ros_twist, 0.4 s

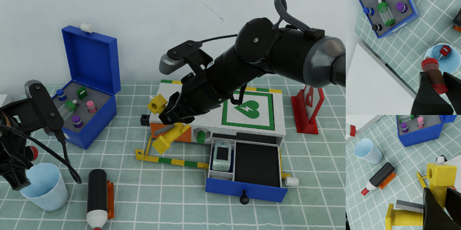R 366 47 158, 16 65 -74, 80 -53 -28, 20. L 283 297 165, 36 21 -91, -76 -49 -42, 27. Camera 10 22 557, 66 3 -75, 0 -100 -4

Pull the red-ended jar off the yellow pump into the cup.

right_twist: {linear: {x: 0.000, y: 0.000, z: 0.000}, angular: {x: 0.00, y: 0.00, z: 0.00}}
right_gripper: {position: 0.000}
left_twist: {linear: {x: -0.010, y: 0.002, z: -0.029}, angular: {x: -0.03, y: 0.08, z: -0.06}}
left_gripper: {position: 0.000}
